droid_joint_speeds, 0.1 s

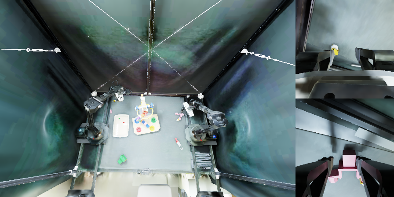R joints -81 -3 52 24 46 59, 215 -366 21, -9 27 -96, -93 -38 -2, 35. L joints 60 21 8 10 75 30, 340 319 56, -12 25 -96, -91 -42 0, 38. Camera -218 19 1240, 44 -2 -90, 1 -100 2

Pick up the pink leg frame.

[-0.02, 0.00, -0.01, -0.01, 0.02, -0.02, 0.44, 0.00, 0.00, 0.00, 0.00, 0.00, 0.00, 0.37]
